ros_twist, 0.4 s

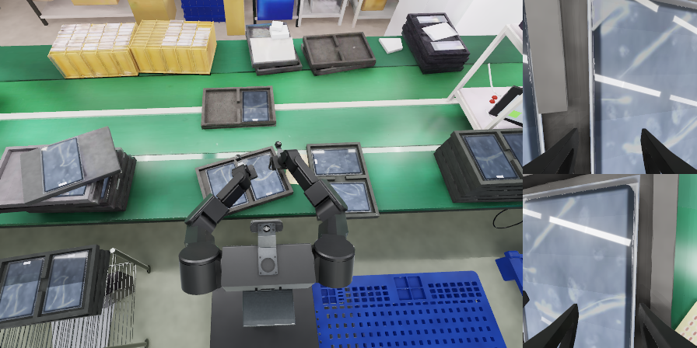R 567 -85 58, 18 39 -90, 26 -90 -34, 52. L 525 47 45, 35 -24 -91, 25 -91 33, 52. Camera -159 34 1309, 48 -3 -88, -5 -100 1

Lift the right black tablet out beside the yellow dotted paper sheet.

right_twist: {linear: {x: -0.006, y: 0.017, z: 0.000}, angular: {x: 0.00, y: -0.01, z: -0.01}}
right_gripper: {position: 0.053}
left_twist: {linear: {x: 0.007, y: -0.020, z: -0.004}, angular: {x: 0.00, y: 0.00, z: 0.00}}
left_gripper: {position: 0.053}
